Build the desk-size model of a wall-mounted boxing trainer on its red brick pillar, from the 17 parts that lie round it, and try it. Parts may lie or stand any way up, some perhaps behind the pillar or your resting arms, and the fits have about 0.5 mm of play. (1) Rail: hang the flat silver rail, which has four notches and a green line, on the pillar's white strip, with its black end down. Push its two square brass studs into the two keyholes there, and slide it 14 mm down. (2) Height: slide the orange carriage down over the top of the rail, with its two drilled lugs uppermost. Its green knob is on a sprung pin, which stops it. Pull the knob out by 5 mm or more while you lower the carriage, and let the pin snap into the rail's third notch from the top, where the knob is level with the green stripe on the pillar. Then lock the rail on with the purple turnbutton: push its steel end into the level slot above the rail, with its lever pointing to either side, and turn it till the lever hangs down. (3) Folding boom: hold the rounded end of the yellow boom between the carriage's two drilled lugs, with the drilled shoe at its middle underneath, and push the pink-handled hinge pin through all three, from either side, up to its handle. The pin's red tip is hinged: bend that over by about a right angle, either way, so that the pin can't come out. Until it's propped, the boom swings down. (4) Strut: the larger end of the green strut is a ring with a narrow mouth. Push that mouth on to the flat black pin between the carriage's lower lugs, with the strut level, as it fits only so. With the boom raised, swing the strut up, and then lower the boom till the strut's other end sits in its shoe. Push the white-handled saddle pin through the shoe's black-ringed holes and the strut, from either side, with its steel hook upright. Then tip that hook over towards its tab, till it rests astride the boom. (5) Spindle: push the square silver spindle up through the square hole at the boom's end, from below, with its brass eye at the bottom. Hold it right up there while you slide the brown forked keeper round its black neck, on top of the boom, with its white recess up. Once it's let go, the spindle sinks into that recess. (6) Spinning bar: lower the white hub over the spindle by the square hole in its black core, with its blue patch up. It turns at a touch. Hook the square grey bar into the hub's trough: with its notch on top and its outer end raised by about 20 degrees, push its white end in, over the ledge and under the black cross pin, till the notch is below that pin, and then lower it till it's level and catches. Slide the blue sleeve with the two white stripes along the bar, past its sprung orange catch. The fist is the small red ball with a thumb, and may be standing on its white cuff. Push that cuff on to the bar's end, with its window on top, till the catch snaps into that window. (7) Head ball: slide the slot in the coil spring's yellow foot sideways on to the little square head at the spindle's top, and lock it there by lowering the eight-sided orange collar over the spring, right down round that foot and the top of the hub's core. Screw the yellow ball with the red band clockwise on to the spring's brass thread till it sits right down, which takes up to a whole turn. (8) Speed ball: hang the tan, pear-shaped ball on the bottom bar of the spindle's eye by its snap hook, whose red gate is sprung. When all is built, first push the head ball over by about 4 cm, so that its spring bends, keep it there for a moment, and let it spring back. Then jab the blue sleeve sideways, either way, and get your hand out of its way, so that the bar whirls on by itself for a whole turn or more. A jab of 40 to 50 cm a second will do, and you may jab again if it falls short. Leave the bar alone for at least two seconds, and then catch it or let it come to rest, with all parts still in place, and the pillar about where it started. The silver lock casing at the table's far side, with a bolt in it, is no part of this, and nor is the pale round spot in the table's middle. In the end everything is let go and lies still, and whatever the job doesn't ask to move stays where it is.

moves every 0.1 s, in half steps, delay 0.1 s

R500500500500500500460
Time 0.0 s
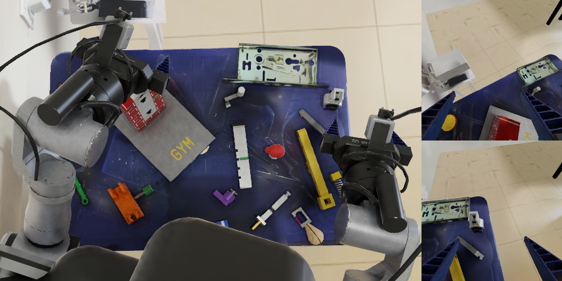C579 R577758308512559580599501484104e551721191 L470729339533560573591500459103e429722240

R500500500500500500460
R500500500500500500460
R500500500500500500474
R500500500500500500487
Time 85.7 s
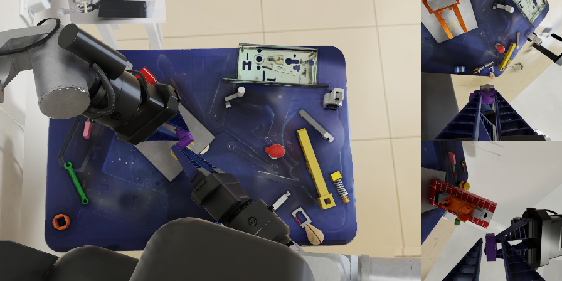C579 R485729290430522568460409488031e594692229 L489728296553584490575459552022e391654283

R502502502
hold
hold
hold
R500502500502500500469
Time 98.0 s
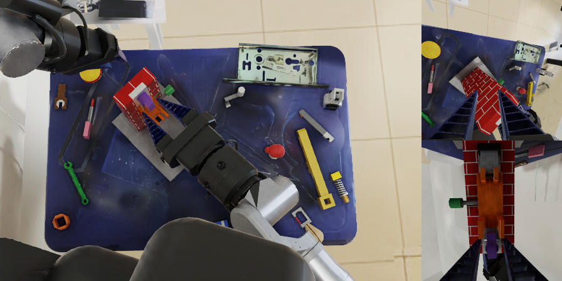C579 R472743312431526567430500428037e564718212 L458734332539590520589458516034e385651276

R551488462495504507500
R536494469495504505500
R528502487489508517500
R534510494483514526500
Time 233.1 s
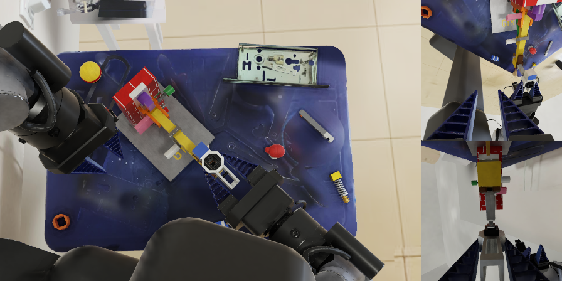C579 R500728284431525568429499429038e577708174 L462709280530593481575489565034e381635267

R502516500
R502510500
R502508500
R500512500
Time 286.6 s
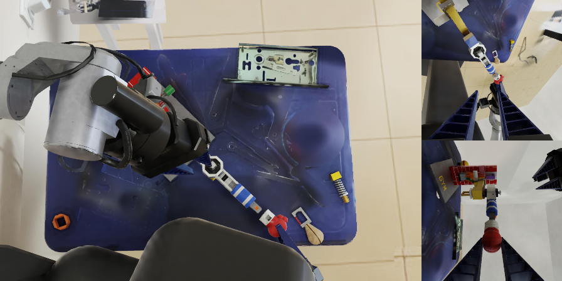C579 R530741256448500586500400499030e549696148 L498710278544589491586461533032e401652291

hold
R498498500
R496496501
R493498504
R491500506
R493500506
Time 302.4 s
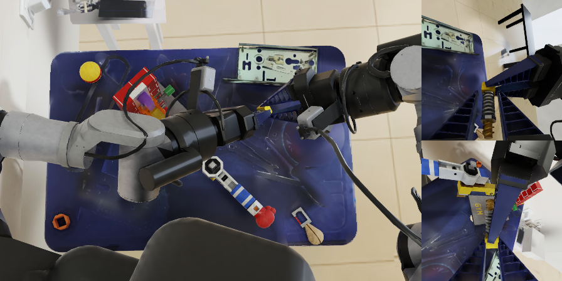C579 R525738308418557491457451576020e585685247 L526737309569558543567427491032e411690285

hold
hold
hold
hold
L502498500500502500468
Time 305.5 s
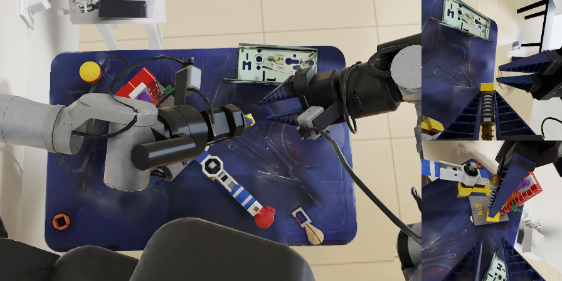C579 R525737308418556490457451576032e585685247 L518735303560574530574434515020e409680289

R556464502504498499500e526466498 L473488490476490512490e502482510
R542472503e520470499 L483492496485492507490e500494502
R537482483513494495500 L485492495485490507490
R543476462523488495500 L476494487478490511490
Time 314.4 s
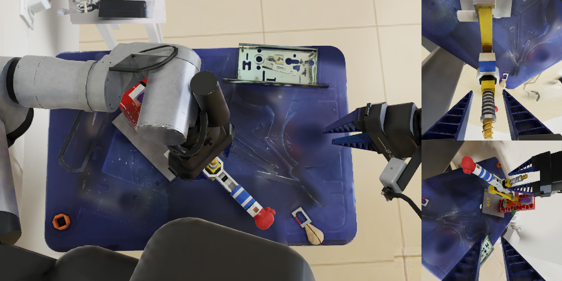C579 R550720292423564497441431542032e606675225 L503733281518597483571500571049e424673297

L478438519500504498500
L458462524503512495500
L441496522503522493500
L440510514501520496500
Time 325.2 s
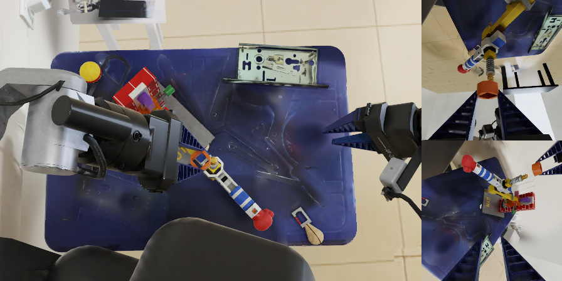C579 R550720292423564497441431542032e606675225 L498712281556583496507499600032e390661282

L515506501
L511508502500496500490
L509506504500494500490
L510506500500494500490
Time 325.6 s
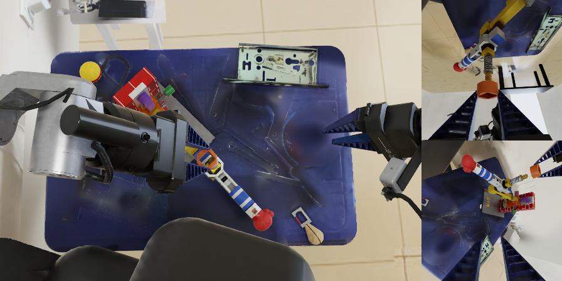C579 R550720292423564497441431542032e606675225 L501713282557582499503499600032e393663284

L510506500
L510506498500496500490
L506504501
hold
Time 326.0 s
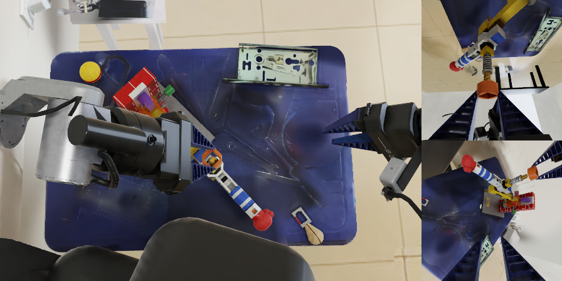C579 R550720292423564497441431542032e606675225 L503714282557582501499499600032e395665285

hold
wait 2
L500502502499500506490
L502504502501500512490
L504506501502500508490
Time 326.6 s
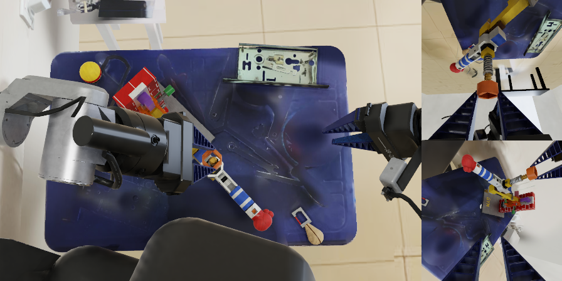C579 R550720292423564497441431542032e606675225 L503715282554584501499499600032e397665286

L502508502
L498512500
L500512500
L500512498
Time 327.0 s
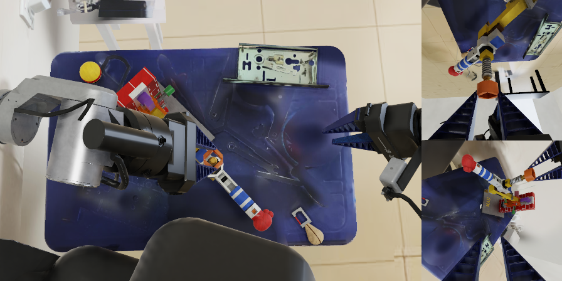C579 R550720292423564497441431542032e606675225 L503716282552586502499498600032e399666288

L500510500
L500512500
L500512500
L500510498
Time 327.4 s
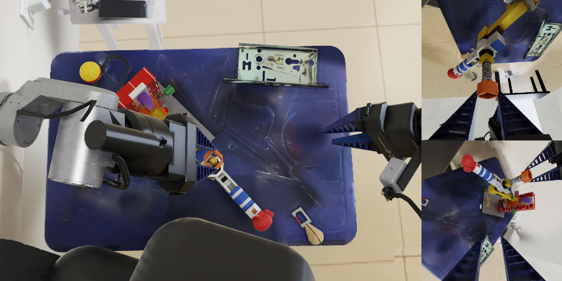C579 R550720292423564497441431542032e606675225 L503719283552586502499498600032e399667288

L502508498
L502506500
L500508500
L500512500
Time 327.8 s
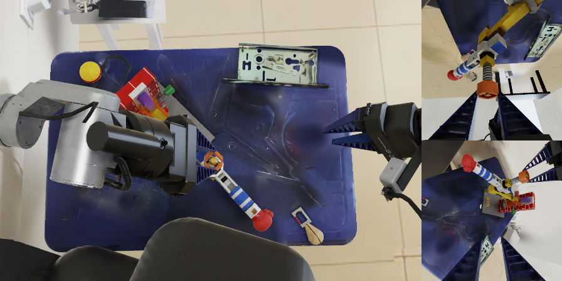C579 R550720292423564497441431542032e606675225 L503720282552586502499498600032e399668287

L500512498
L500512498
L500510500
L500510500
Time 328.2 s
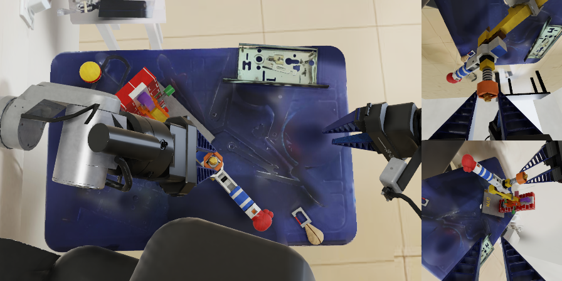C579 R550720292423564497441431542032e606675225 L503722282552586502499498600032e399670287

L500512500
L500512500
L500512500
L500512500
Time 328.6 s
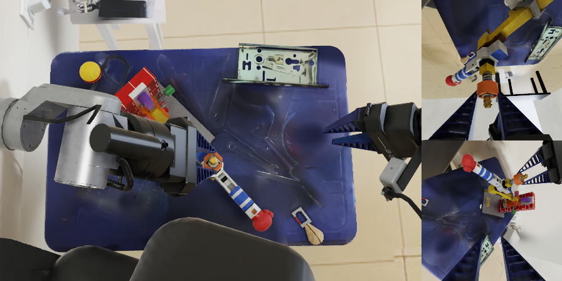C579 R550720292423564497441431542032e606675225 L503725283552586502499498600032e398671286

L500512498
L500512498
L500512500
L500512500
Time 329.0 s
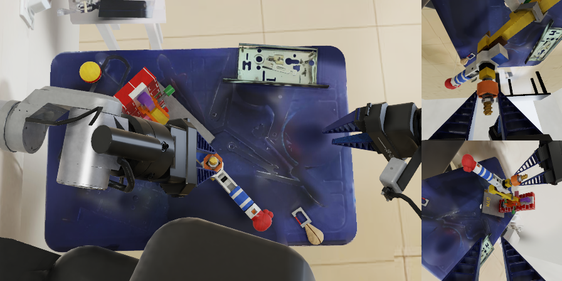C579 R550720292423564497441431542032e606675225 L503727283552586502499498600032e398672286

L500512500
L500512498
L500510498
L502506500
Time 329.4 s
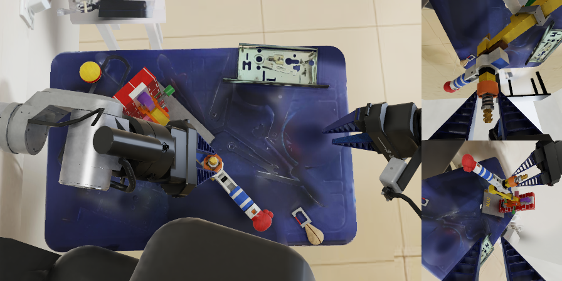C579 R550720292423564497441431542032e606675225 L503729282552586502499498600032e398673285

L502508500
L500512500
L498510498
L500508500
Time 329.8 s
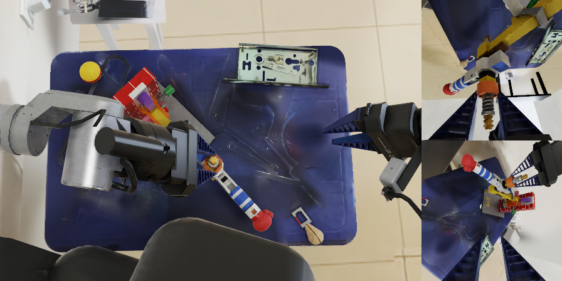C579 R550720292423564497441431542032e606675225 L503731282552586502499498600032e398675285

L500510500
L500512500
L500510500e501516494
L500506500e501514494
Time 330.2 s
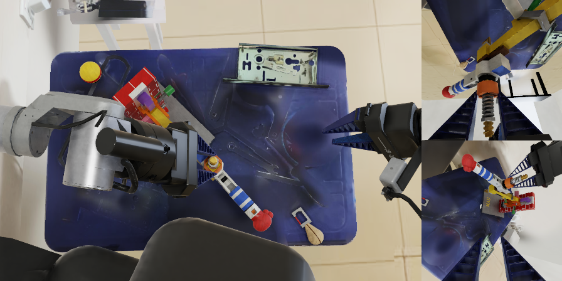C579 R550720292423564497441431542032e606675225 L503733282552586502500498600032e398676284

L500504500
L500506500
L500510500
L500510500
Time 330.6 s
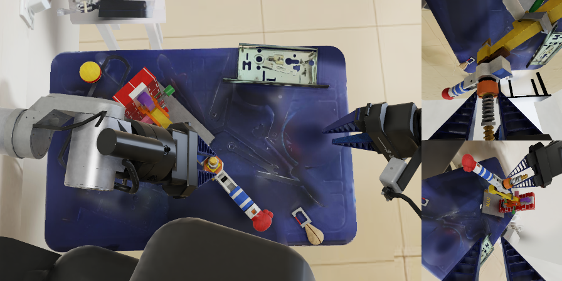C579 R550720292423564497441431542032e606675225 L503734282552585502499498600032e398678283

L500506500
L500504500
L500506500
L500506500
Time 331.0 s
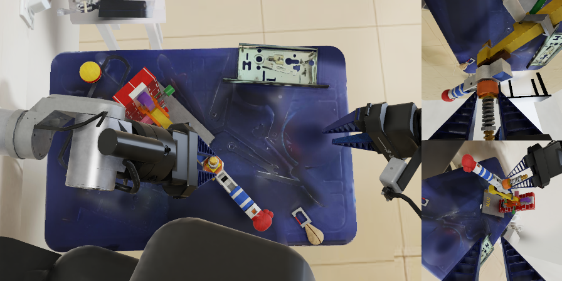C579 R550720292423564497441431542032e606675225 L503735283552585502500498600032e398678283

L498504498
L500500500
hold
hold
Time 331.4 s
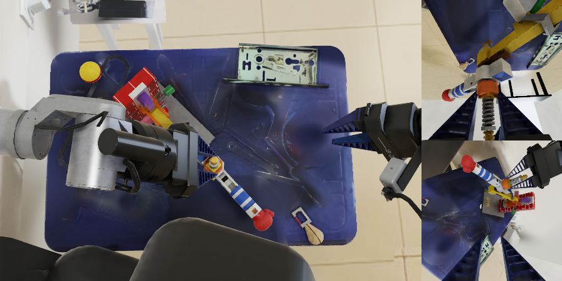C579 R550720292423564497441431542032e605675225 L503735283552585502500498600032e398678283

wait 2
R484504502505496493509 L500500500500500500535
R468508505508492488508 L500500500500500500535
R445510502512484483500 L496494499500500500528
R433514503515480478500 L492488500500500500509
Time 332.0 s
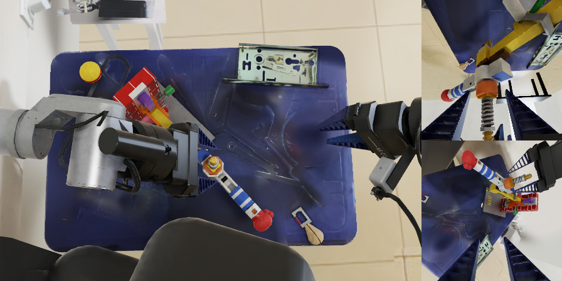C579 R547722293427569497435434538040e605674227 L503735282552585501499499600061e398678283

R451506499511486487500 L493488504
R458504497509486488500 L482468502
R452512497512480481500 L469446501
R456504496511482487500 L479456505
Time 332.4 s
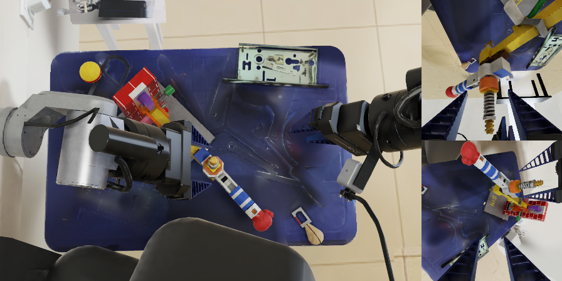C579 R537724293437578495424440524040e603674231 L500730282551586500499500600065e395674282

R467502491509486488500 L471468515498498500500
R467506491511482483500 L452468523493494504500
R465504490509482488500 L452472533495492505500
R472504486508484488500 L451486536492490508500e477470481
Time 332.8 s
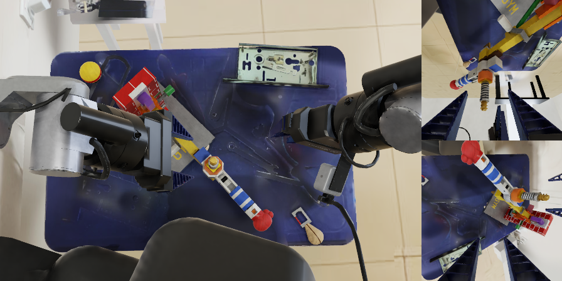C579 R529725292446584495416447510040e601673236 L492723285550587499497503600065e389663279

R476504485507482486500 L446494543486486509500e481478482
R474502483509480486500 L441498548486486511500
R483500489506486492500 L462498533494490508500
R485500487505486493500 L464502531492490508500
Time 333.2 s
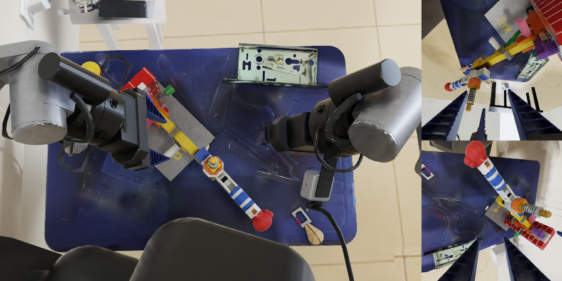C579 R525726289455589494411455497040e599672240 L481722292544590494489512599065e385657276

R484502483506482488500 L449506536486488509500
R481500480508480488500 L441506548488484511500
R489500486505488493500 L464502531494490508500
R488502484505486493500 L465506528494490510500
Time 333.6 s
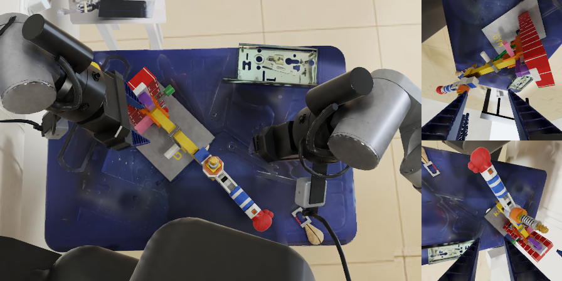C579 R522726286462592493409461486040e597671243 L472723299539592490479519596065e384655275

R487502480506480488500 L451514536491486512500
R484502477508478488500 L445518539489484513500
R486502476508478488500 L449522538489482515500
R486504473505476487500 L449528538491480514500
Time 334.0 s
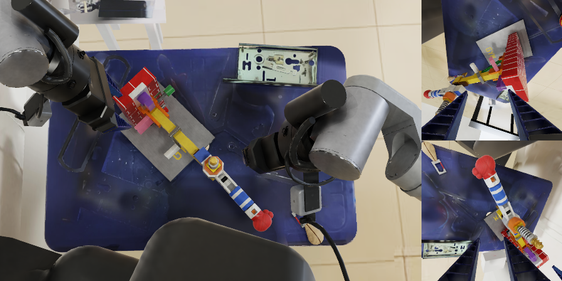C579 R520726282470595492409469472040e594670246 L462726306531594486468524592065e384656276

R486502476506478488500 L453528535493482514500
R488504476508478488500 L454534533495480515500
R490508476508476488500 L457540535497478515500
R490508476506478488500 L460538530497482513500
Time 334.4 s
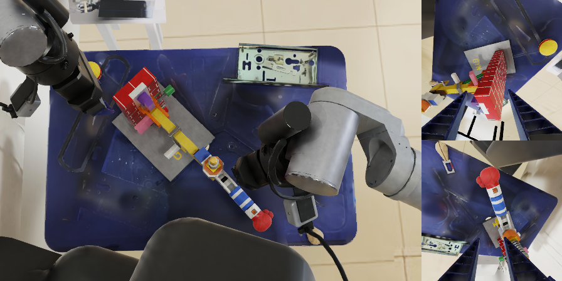C579 R518727277480598493412479457040e591669250 L452733313523596486452524584065e386658277

R492508475508480488500e488476519 L462540531501480512500
R492510475508478488500e486472520 L461546536503478512500
R497512476507478486500 L464546531501480512500e507530503
R495514477507480486500 L468548532503478512500e509532502
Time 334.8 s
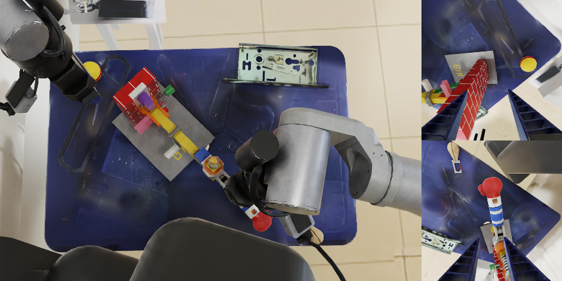C579 R516729273490599496418489443040e588666254 L443742320515598489438518576065e387661278

R494516475507480486500 L473550535506478509500
R494518475507480486500e474480522 L473550533504480509500
R497510486505488493500e485474516 L477550534504478507500
L483552541506478507500
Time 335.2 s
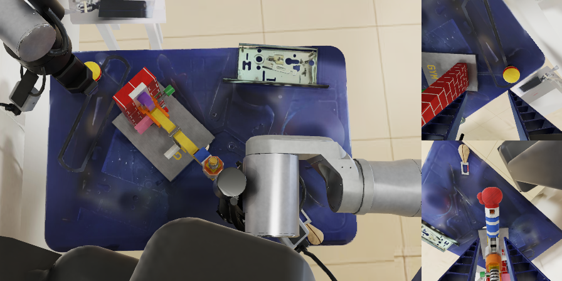C579 R515732268499600500426499433040e584664257 L437753327509599494425511565065e390668279

L484550538504480507500
L491530525503488503500
L495522524503490503500
Re499482504 L496526526503488503500
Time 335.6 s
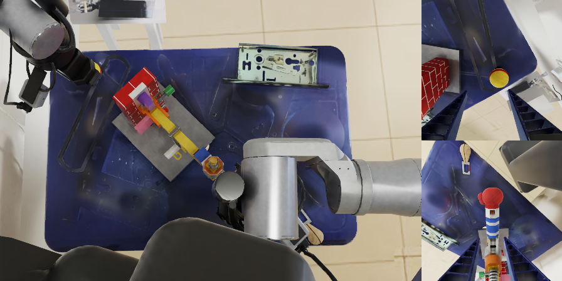C579 R515733268500600500426500432040e583662258 L435761334506600498417506556065e393673281

Re499480504 L497524521502490502500
L496518519502492502500
L498516517502494502500
L499512513500494502500
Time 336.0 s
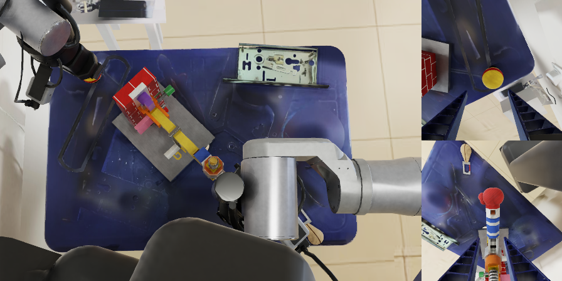C579 R515733268500600500427500432040e583660258 L434766338504600499413504550065e396676283

L498510511
L500508510502498502500
L498508509502496502500
L500508508
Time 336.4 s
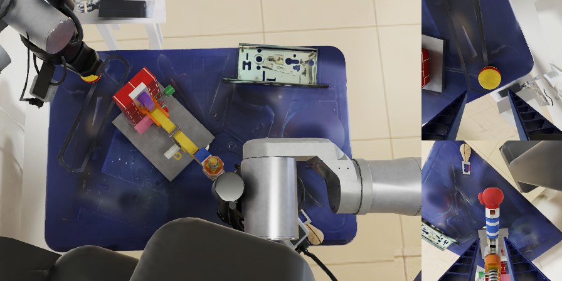C579 R515733268500600500427500432040e583660258 L434768340503600500412503547065e399677284

L498508511500496502500
L499504506
Re498490502
Re498490502
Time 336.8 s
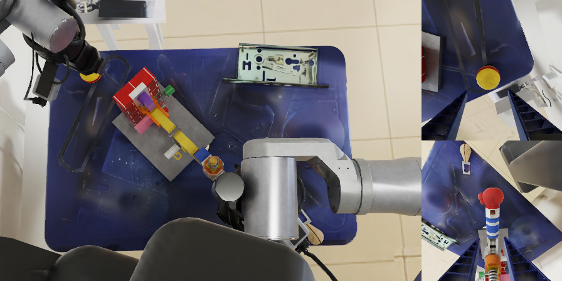C579 R515733268500600500427500432040e583660258 L434770341502600500411502545065e400678285

hold
hold
hold
R498512498
R498524498
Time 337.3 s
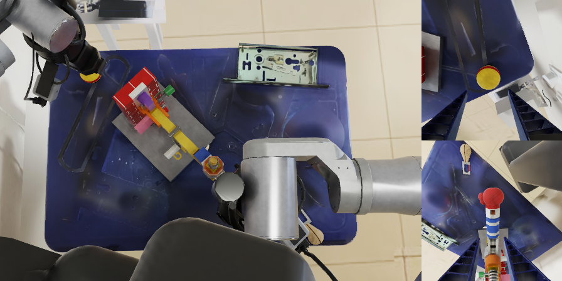C579 R515733268500600500427500432040e583659258 L434770341502600500411502545065e400678285

R497544497498502500500
R499558496
R507542503498488498500
R513518511498472498500
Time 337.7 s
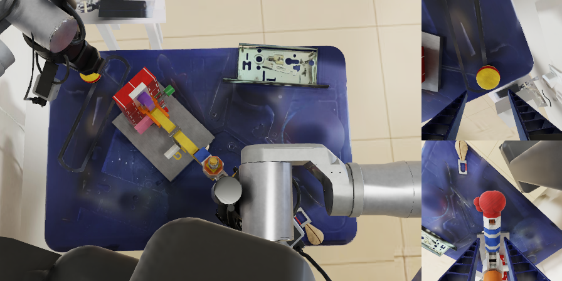C579 R515741268500600500428500431040e583664258 L434770341502600500411502545065e400678284

R515504521500468500500e512504489
R517502523500468500500e514504489
R514500524500468502500
R512500524500468502500
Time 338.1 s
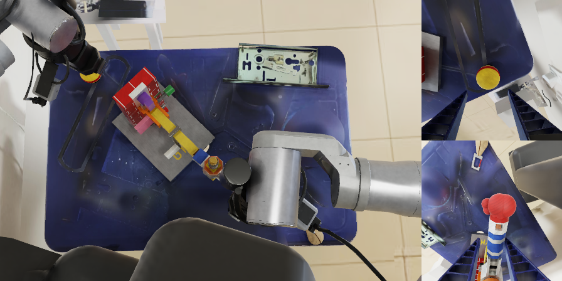C579 R518743271500600499448500415040e585665256 L434770341502600500411502545065e400678284

R510498526500468500500
R511498528502466500500
R509500529502466500500
R508500527500468500500
